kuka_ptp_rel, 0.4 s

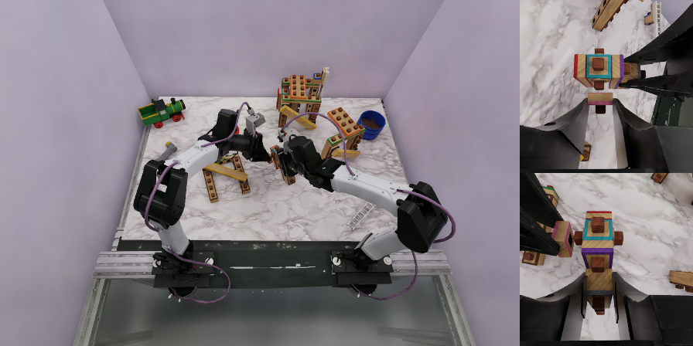R joints 44 85 57 -10 14 7, 321 -47 144, 70 35 -62, 48 -88 4, 31. L joints -24 100 67 -6 48 -1, 346 22 158, 19 -89 -42, -78 -40 49, 31. Camera -161 69 939, 48 -3 -87, -1 -100 2

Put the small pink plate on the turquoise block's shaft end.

R: PTP_REL {A1 0.00, A2 0.00, A3 0.00, A4 0.12, A5 0.00, A6 0.00}
R: GRIP(0.0)
L: PTP_REL {A1 -0.01, A2 -0.07, A3 -0.09, A4 0.06, A5 -0.01, A6 -0.03}
L: GRIP(0.0)
